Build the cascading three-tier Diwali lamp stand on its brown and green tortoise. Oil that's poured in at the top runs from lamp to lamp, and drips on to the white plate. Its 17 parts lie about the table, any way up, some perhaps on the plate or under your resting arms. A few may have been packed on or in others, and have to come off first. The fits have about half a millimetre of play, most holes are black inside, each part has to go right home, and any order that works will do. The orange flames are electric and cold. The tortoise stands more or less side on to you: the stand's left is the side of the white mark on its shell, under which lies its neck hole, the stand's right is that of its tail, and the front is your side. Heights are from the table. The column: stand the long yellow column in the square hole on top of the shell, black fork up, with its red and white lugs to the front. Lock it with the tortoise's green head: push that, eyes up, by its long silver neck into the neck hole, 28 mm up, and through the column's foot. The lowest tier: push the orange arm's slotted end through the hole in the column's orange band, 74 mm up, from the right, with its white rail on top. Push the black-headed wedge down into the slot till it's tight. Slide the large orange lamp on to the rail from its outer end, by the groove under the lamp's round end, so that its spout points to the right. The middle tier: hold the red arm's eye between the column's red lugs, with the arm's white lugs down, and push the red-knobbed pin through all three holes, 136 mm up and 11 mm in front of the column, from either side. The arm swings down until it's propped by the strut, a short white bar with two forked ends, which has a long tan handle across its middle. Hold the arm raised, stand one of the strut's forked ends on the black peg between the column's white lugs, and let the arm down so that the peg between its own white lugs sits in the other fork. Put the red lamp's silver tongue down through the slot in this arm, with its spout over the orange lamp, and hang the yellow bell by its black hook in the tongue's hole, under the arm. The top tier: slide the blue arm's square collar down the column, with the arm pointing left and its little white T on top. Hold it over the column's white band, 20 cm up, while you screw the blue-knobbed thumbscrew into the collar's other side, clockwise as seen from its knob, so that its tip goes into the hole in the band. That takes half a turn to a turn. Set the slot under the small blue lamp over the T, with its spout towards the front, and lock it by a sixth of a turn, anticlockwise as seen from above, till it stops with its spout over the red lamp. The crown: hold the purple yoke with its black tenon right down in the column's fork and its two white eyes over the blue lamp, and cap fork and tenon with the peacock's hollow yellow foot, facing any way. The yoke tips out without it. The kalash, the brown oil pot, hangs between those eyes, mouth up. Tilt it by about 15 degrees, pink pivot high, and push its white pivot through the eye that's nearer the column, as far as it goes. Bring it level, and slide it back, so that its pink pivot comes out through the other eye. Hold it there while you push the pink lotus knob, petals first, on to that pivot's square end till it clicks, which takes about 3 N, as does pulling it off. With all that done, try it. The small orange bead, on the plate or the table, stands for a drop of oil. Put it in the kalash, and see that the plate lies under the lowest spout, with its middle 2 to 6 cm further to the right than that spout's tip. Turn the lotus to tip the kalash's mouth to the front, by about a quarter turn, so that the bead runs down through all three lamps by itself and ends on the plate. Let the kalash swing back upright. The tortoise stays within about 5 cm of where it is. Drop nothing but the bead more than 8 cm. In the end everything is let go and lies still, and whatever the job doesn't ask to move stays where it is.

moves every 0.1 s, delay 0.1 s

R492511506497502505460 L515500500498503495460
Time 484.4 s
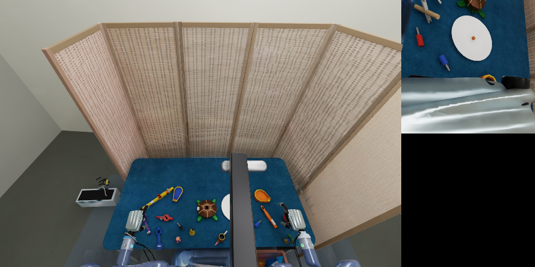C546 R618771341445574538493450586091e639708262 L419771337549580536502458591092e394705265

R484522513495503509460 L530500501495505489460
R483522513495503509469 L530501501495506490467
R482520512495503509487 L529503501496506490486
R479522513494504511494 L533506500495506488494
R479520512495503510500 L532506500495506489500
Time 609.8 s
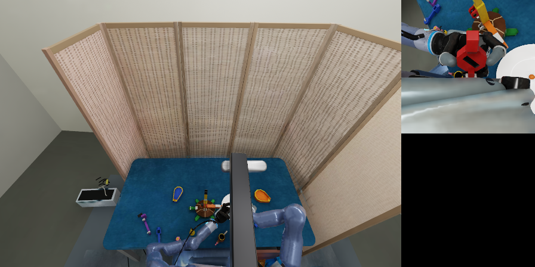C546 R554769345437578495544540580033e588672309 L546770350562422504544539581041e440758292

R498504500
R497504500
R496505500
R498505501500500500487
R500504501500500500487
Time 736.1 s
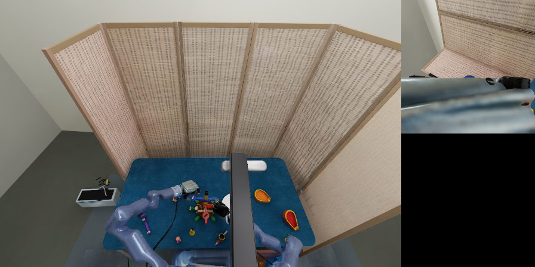C546 R522777369453452574499585553021e607753294 L485772369519589458578512561036e415689310

R498501500e499495507
hold
hold
hold
hold
R499500500
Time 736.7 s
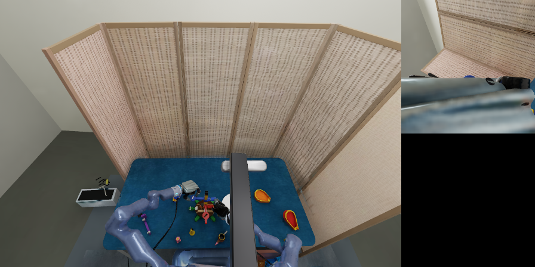C546 R522777369453452574499585553021e607752295 L485772369519589458578512561036e415689310

R498500500
R498500500
hold
R500500500
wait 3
R500500500493500500490
R500499500485500500490
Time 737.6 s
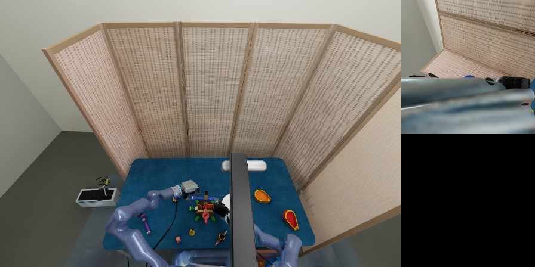C546 R522777369454454576499586552021e607750296 L484772369519589458578512561036e415689310

R500499500482499500490
R500499500482499500490
R500499500481500500490
R500499500481500500490
R500499500482500501490
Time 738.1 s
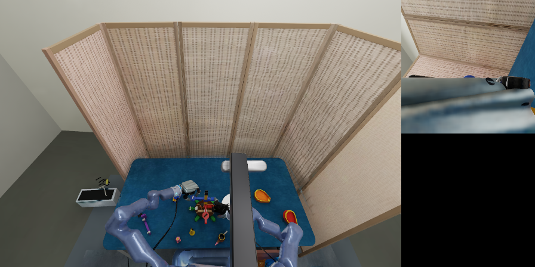C546 R521777369453479586499597523021e606739307 L484772369519589458578512561036e415689310

R500499500482500501490
R500499500481500500490
R500499500481500500490
R500499500482499500490
R500499500482500500490
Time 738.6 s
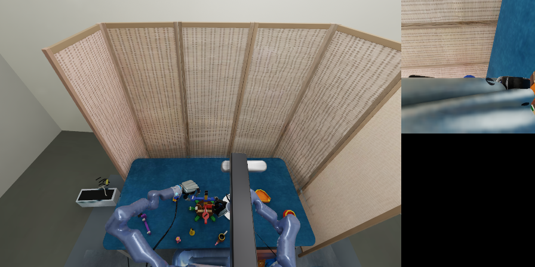C546 R521777370452508587498600490021e599729315 L484772369519589458578512561036e415689310

R500499500482500500490
R500499500482500500490
R500500500481500500490
R499499500482500500490
R499499500489501500490
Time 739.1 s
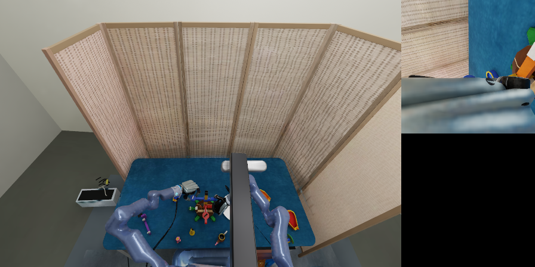C546 R521777369450535579499591459021e586720321 L485772369519589458578512561036e415689310

R500499500497501500490
hold
hold
hold
hold
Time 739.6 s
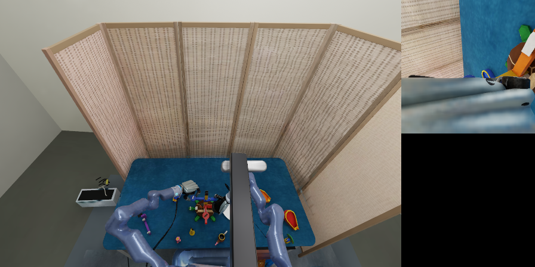C546 R521777369451540577499588453021e580717322 L485772369519589458578512561036e415689310

R499500501500500500521
R499500501500500500521
R500500501500500500517
R501500499500500500505
hold
hold
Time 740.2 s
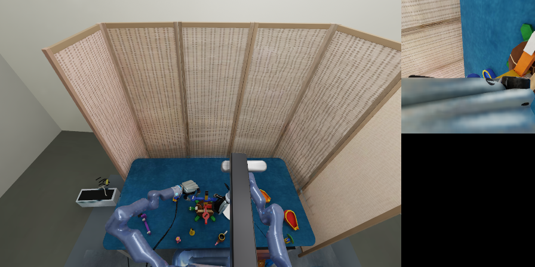C546 R521777370451539577498589454032e580717322 L485772369519589458578512561036e415689310

hold
hold
hold
R505496494
R510492489
R512482487504499499500
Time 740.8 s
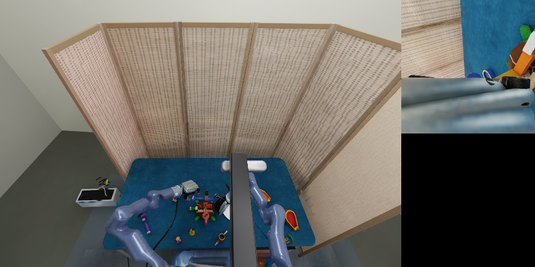C546 R522776368451539578498589454032e583717322 L485772369519589458578512561036e415689310

R511473486508498497500
R506465492513495496500
R503463498517494495500
R501465502518495495500
R501468502518495496500
